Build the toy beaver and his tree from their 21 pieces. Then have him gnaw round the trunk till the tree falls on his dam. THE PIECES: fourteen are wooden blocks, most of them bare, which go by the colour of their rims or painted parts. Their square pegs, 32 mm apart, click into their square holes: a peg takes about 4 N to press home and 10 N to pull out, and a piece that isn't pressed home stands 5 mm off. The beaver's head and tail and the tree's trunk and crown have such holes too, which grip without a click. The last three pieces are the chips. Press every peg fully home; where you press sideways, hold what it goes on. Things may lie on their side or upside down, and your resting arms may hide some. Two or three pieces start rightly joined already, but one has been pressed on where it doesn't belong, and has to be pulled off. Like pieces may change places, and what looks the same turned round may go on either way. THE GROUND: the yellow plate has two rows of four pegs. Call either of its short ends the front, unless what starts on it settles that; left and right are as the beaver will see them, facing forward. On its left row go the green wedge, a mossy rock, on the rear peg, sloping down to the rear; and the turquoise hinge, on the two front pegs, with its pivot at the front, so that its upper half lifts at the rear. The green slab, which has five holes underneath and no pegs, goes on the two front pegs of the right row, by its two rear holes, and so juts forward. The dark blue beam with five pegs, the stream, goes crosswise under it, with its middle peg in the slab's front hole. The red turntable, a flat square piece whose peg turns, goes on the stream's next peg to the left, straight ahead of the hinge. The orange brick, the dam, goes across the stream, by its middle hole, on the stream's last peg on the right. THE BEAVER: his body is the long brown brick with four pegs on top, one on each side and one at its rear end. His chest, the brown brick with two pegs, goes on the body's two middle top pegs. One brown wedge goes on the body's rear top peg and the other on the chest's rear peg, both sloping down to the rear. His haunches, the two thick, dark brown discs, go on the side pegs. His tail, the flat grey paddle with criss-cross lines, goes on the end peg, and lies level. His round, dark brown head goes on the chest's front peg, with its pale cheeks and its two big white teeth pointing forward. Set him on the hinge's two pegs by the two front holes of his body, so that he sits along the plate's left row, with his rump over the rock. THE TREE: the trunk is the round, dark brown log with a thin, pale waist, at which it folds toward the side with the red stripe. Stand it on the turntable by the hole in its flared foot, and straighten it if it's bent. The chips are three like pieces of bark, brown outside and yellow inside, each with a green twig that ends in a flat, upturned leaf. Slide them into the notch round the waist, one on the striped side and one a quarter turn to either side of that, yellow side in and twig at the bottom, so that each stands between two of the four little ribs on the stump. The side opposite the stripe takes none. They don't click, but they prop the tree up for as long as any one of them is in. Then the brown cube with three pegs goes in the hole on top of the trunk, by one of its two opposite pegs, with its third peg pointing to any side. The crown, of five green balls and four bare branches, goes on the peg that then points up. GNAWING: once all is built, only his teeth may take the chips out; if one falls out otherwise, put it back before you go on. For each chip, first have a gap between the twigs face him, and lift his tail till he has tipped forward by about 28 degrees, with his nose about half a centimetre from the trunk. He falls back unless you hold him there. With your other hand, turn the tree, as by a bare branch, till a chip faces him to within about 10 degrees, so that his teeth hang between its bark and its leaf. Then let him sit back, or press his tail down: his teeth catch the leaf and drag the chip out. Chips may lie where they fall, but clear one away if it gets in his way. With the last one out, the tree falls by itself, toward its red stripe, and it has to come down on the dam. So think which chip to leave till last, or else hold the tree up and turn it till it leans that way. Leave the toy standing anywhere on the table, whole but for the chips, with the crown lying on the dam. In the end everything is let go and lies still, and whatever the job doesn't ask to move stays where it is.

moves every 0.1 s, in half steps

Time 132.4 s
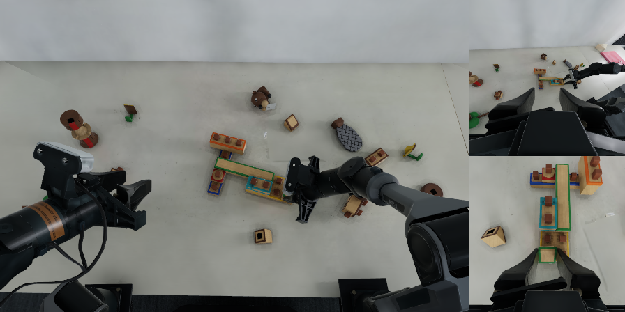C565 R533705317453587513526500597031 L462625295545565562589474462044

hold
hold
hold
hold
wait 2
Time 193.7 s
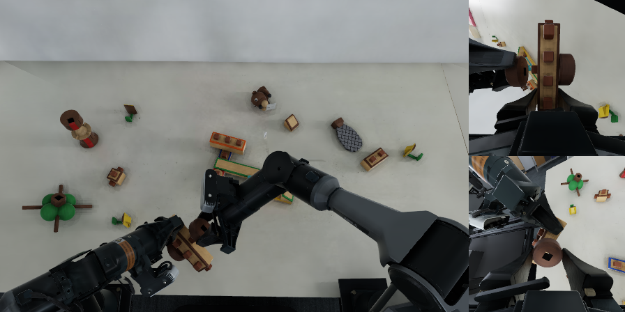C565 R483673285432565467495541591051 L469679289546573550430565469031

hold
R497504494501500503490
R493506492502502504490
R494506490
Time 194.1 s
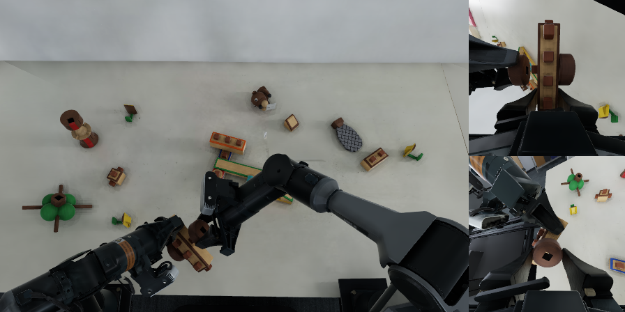C565 R482675284431565468496541591051 L469679289546573550430565469031

R496504491
R497500494
R496498495
R498496496
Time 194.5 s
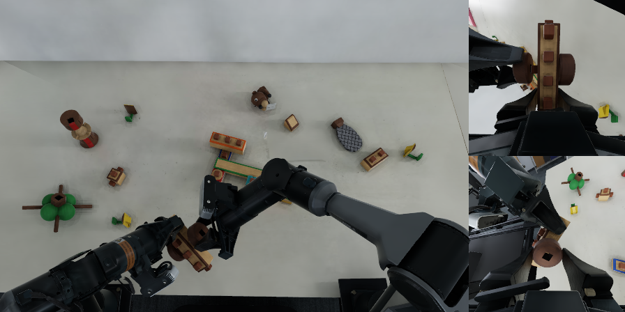C565 R482676283431565468496540591051 L469679289546573550430565469031

R499496497
R501496498
R500494500
R500494500
R500494500
R500494500
R500494500
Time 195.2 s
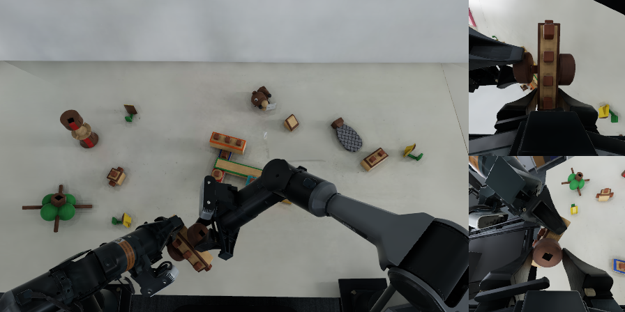C565 R482676283431565468496540592051 L469679289546573550430565469031

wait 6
R498502499
hold
R497504498
R495506497
R493506496
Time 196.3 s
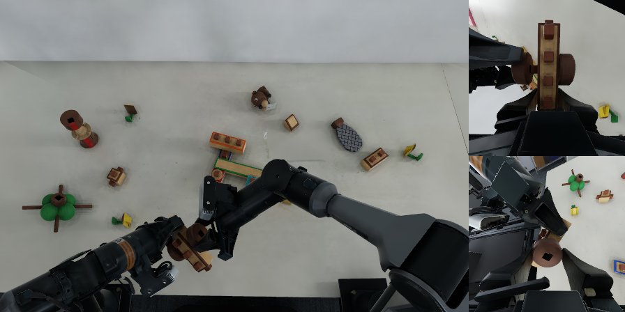C565 R481675283430564469495540592051 L469679289546573550430565469031

R495508497
R494510499
R492512498
R494512499
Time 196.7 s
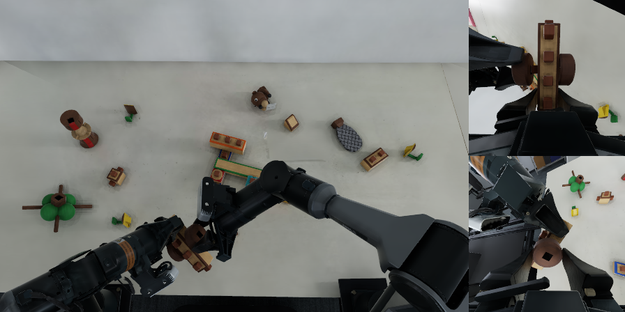C565 R481675283430564469495539592051 L468679289546573550430565469031

R496512500
R497512501
R497512501
R498510499
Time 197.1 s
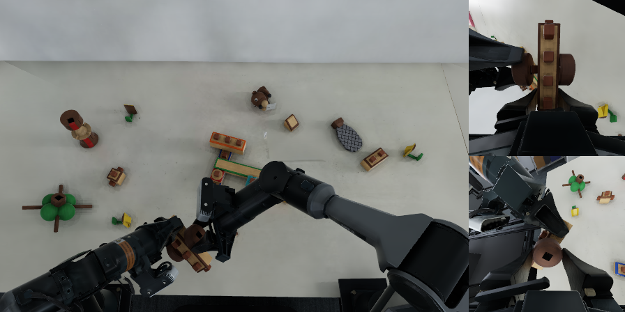C565 R480675282430564469495539592051 L468679289545574550430564469031

R498508499 L502496501
R500506500 L502496501
R500504500 L503494502
L503494502
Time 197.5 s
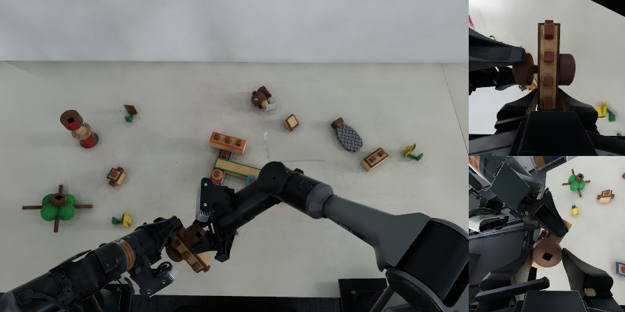C565 R480676283430564469496540592051 L468680289545574550430564468031

L503494502
L503494502
L503494502
L503496502
R503498502 L503496502
R508494507 L503496502
R513490510 L503496502
R517484510 L503496502
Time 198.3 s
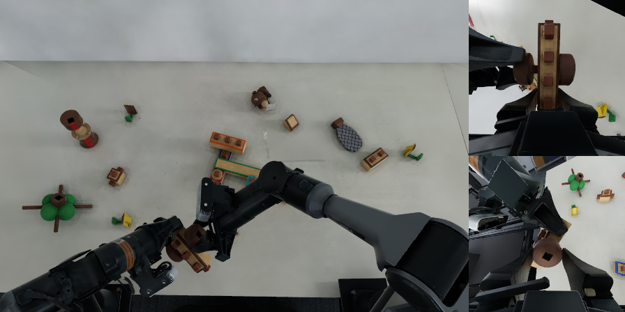C565 R481676283430565469496540592051 L468679289545574550430564468031

R519484511 L502496501
R520484514
R517488514 L494506499
R515490513 L494508499
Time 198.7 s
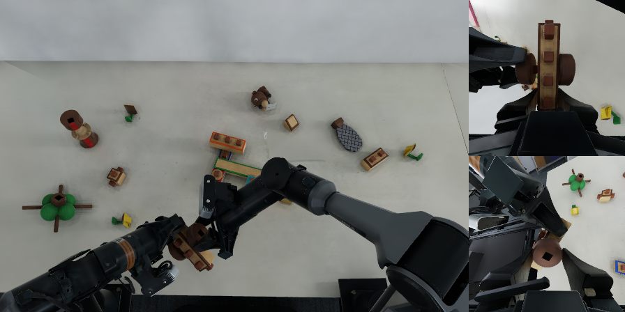C565 R481675283430564467495541591051 L469678289547572551432566469031

R509492508 L492508498
R506492501 L492508498
R506494501 L494508499
R507494504 L495508497
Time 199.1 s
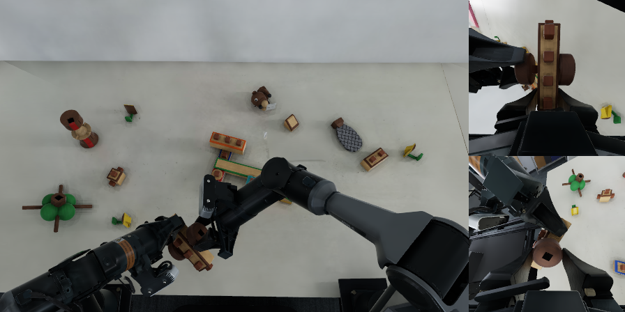C565 R481675283430564467495541591051 L469678289547572551431566470031

R508494502 L495506497
R508494502 L497506498
R508492502 L498504499
R505490503
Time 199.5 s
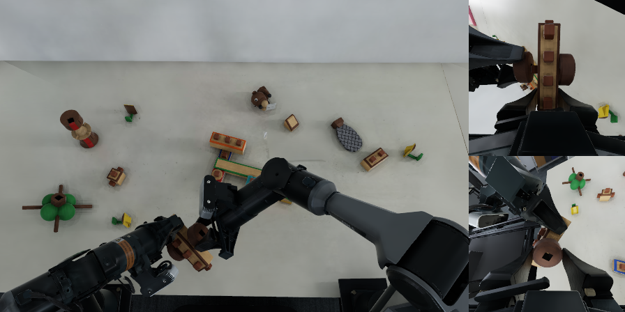C565 R482676283431565467495541591051 L468679289546573551431565468031

R505490503
R503492502
R502496504
hold
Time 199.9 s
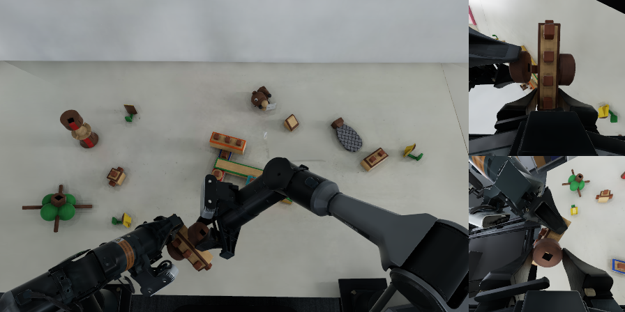C565 R482675284430564468495540592051 L468679289546573551431565468031

hold
hold
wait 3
R498500499501498498490
R497500498
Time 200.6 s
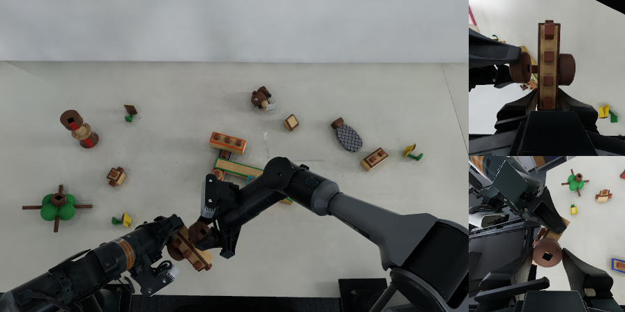C565 R483675284431565468496540592051 L468679289546573551431565468031

R494500499
R492498498
R491498499
R493498500
R493498500
R493498500
R493498500
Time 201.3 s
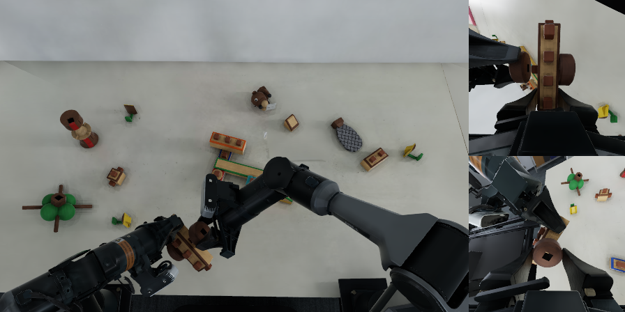C565 R483675284431565469496540592051 L468679289546573551431565468031

R493500500
R496502500
R498504499
hold
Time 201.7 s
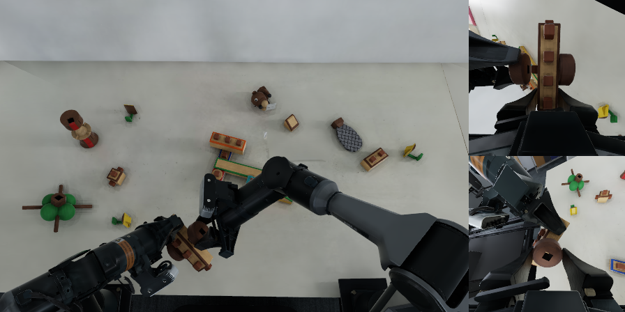C565 R482675284431565468495539592051 L468679289546573551431565468031

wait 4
R498502499
R496502495
R497502498
R497502498
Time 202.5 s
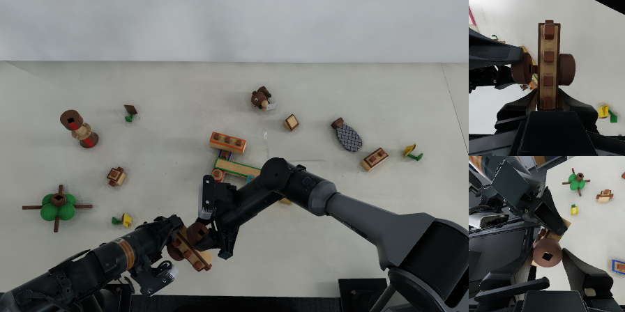C565 R482675283431565468495539592051 L468679289546573551431565468031

hold
R498502499
R497504498
R496504500
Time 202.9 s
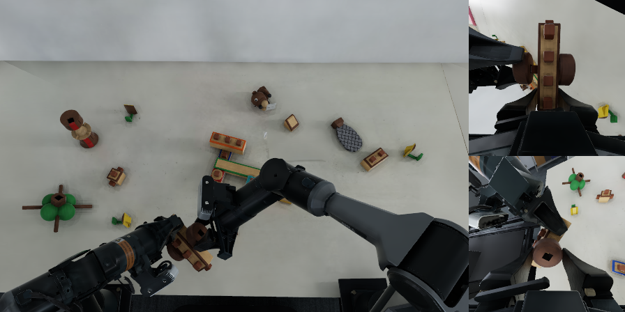C565 R481675283431566468495539592051 L468679289546573551431565468031

R494504499
R495504497
R493504496
R493504496
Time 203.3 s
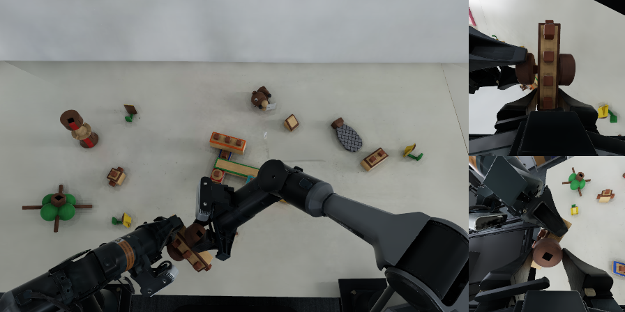C565 R480676283431566469495539592051 L468679289546573550431565468031

R495504497
hold
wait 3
R500502496496500500490 L507488504502500497490
R501504494 L514478508505500491490
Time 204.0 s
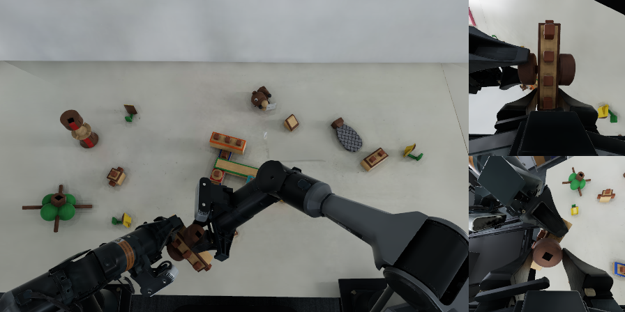C565 R480677283431565469495539592051 L468679289545573551431565468031

R500506493 L516474509505500491490
R499508490 L520470509504500489490
R499508490 L520472509504500489490
R499508490497502501490 L518472508504500489490
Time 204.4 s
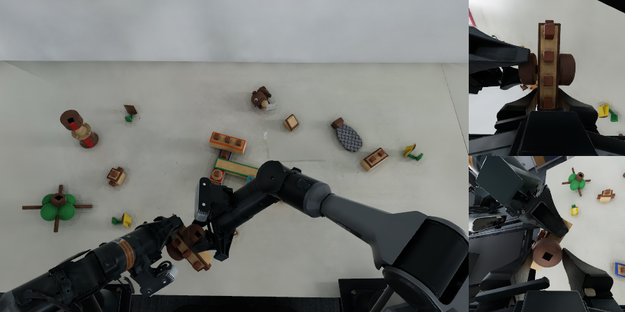C565 R480677283431565469495539592051 L468679289545573551430565469031

R500508493 L518472508504500489490
R500508496495498501490 L518472508504500489490
R500506493495496497490 L518472508504500489490
R501506491494494494490 L518472508504498489490
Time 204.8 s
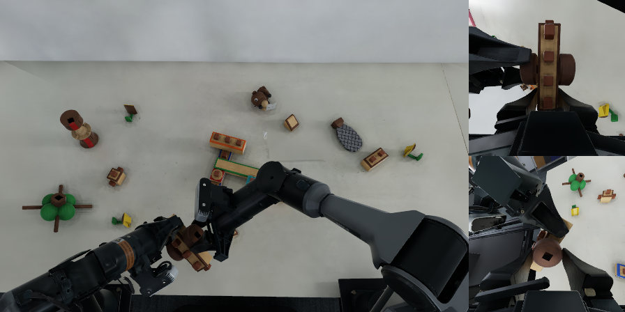C565 R479677283430564468495540592051 L468679289545573551430565469031

R501506491498496492490 L518474508504498489490
R501506491501498491490 L517476507503500490490
R500508493499500495490 L515480506504502493490
R501510494498502499490 L515480506504502493490
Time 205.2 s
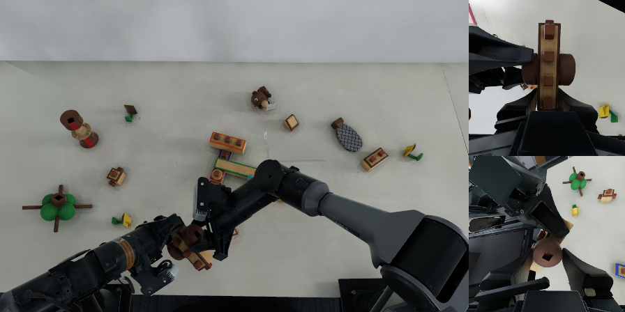C565 R479677283431565468495539592051 L468678289546573551431565468031

R501510494 L513482505504502493490
R501510494 L513484505504502493490
R501508494 L504496500501502498490
R500506496 L498508496499500502490
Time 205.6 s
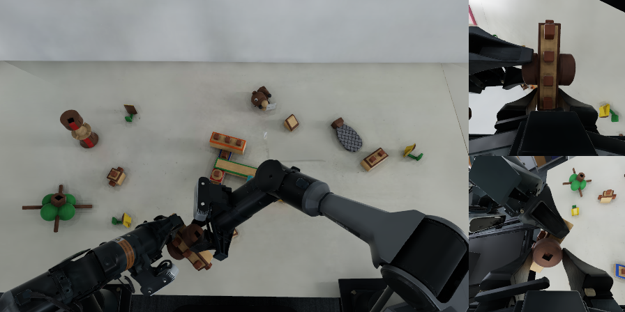C565 R479677283431565468494539592051 L468678289546573551431565468031

R501504498498502499490 L496510495498500503490
R502502501 L494514494
L493514496
L494512494
L494512494
L494512494
L494512494
L494512494
L494512494
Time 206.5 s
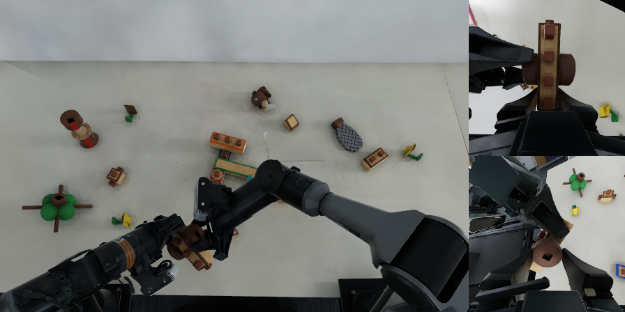C565 R479677283431565468494540592051 L469678289546573551431565468031

L493512496
L493510496
L495510497
L494508499
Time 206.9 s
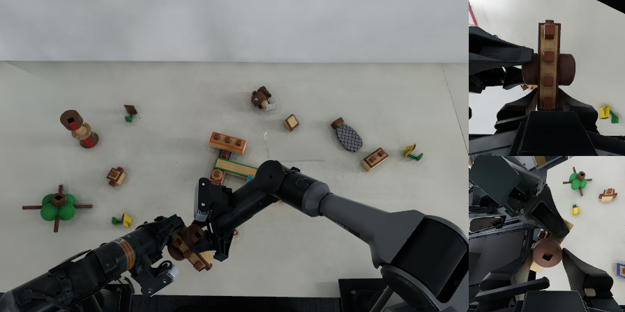C565 R479677283431565468495540592051 L469679289546573551432566468031

L494508499
L494506499
L494506499
L494506499
L494506499
L496506500
L496504500
L497504498
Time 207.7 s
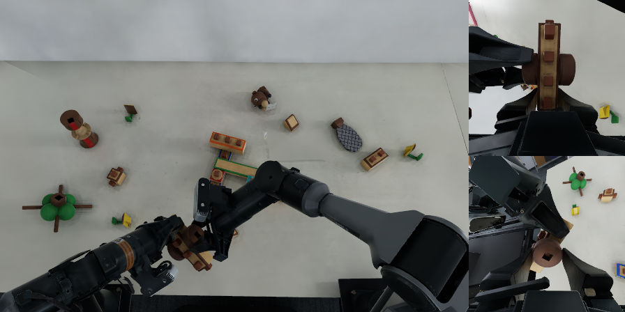C565 R479677283431565468495540592051 L469679289546573551432566469031

L497504498
L497504498
L497504498
L497504498
L497504498
L498504499
L498504499
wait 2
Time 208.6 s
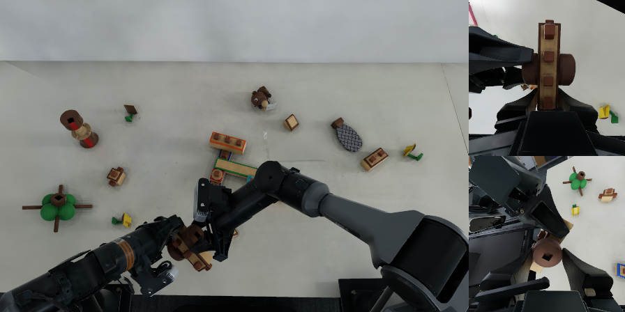C565 R479677283431565468495540592051 L469679289546573551432566468031

hold
hold
R498500499500500500530
R498502496500500500530
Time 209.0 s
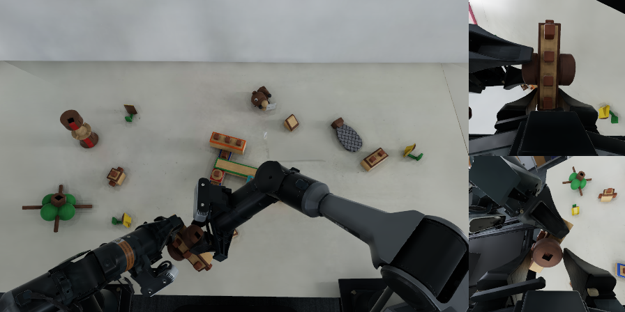C565 R479677283431565468496540591066 L469679289546573551432566468031

R511488504502500501524
R526476511502498501505
R551466532504500498500
R572460548506502494500
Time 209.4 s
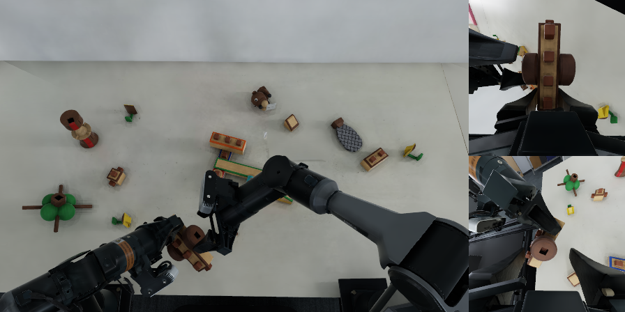C565 R482675286430565470500541591080 L468679289546573551432566468031

R585480586510512490500
R590498616513520485500
R599516633515528481500
R604526636515530478500
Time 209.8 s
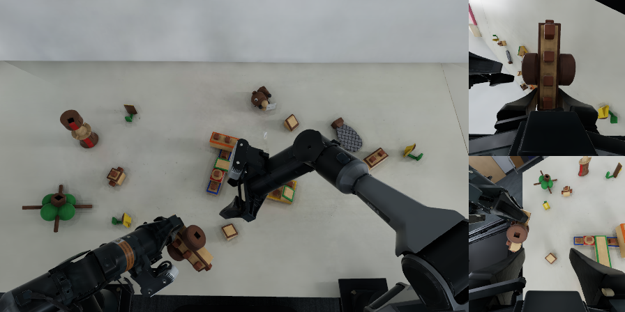C565 R498674306432572485518535592080 L468679289546573551432566468031

R611534631513530477500
R617540630512532475500
R624540625512534475500
R631540621512534475500
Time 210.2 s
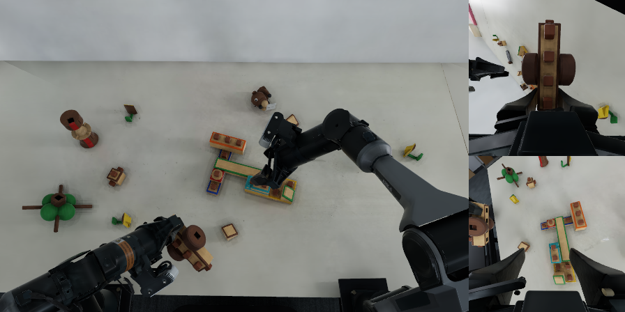C565 R517680326441581502541528587080 L468679289546573551432566468031

R639540612511534474500
R645540604511532474500
R653540595508532474500
R657540588508532474500
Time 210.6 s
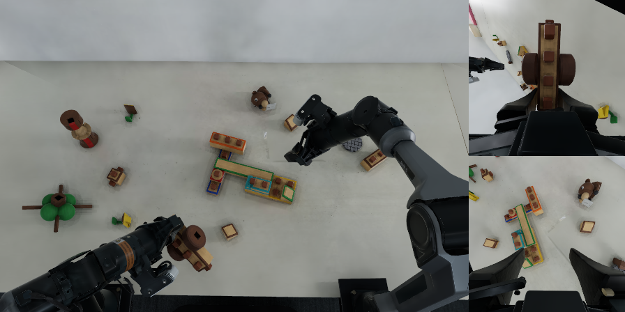C565 R541686342454587516562519576080 L468679289546573551432566468031

R661540577508532474500
R666542568508532474500
R663544557505528475500
R656544550504526477500
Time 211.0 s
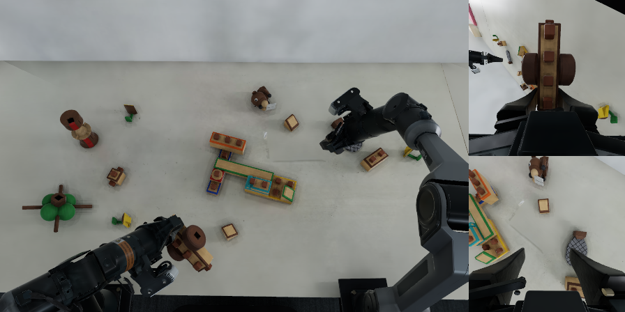C565 R566693352469591526578509562080 L468679289546573551431566468031

R629544540503520479500
R607546531503516483500
R562542524503506488500
R527538520502500492500
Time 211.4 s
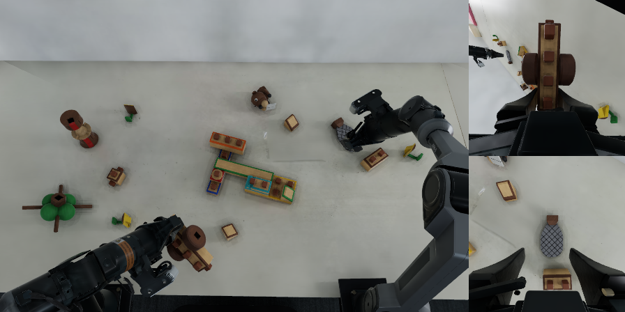C565 R581701357478593528585504553080 L468679289546573551431566468031

R510522515503496495500
R505510512503494495500
R502502508503494495500
R500500507503494495500
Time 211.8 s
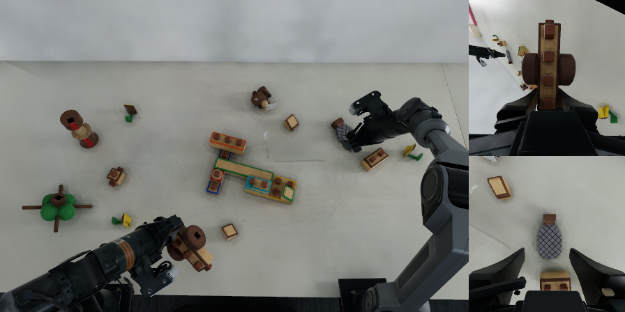C565 R582703358479593529585503552080 L468679289546573551431566468031

R503500506502494497500
R504500505502494497500
R502500504502494497500
R501500503501494498500
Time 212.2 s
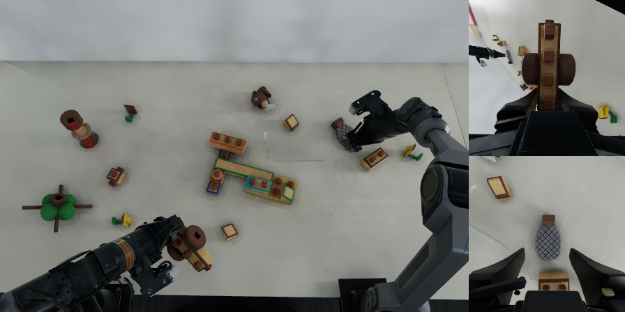C565 R582703358479593529585502553080 L468679289546573551431566468031

hold
hold
hold
hold
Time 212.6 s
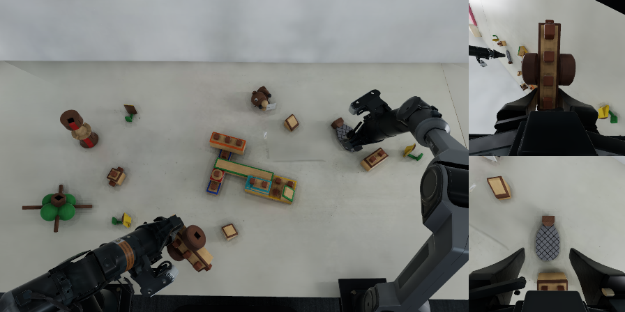C565 R582703359479593530584501555080 L468679289546573551431566468031

hold
R499512502
R499522506501500498500
R497534510
R495536513
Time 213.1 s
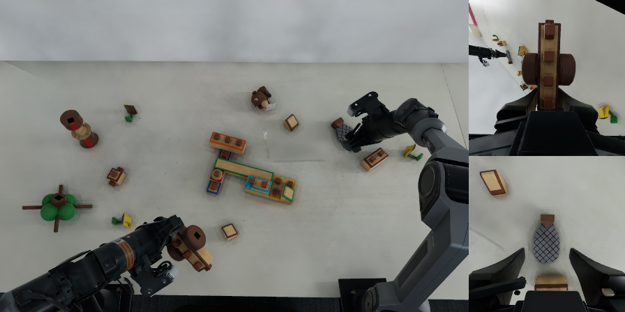C565 R582707360480594529583500555080 L468679289546573551431565468031

R492536514
R491534511
R492526509
R494518510
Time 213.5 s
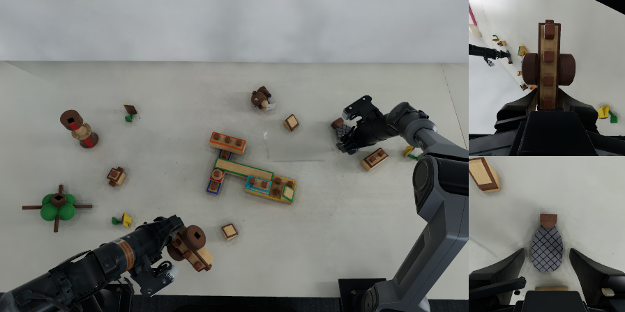C565 R581712361480594529583500555080 L468679289546573551431565468031

R496508507
R499502506
R499498506
R499498506
R499498506
R498500503
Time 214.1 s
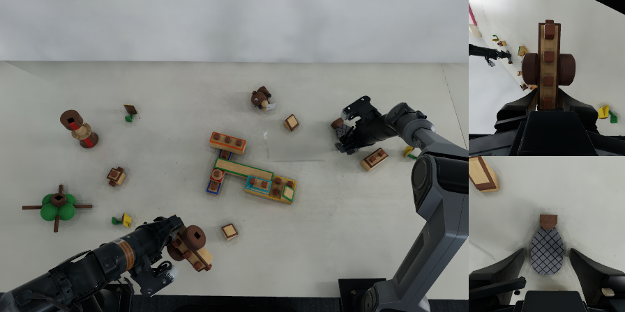C565 R581713361480594529583500555080 L468679289546573551431565468031

hold
hold
hold
hold
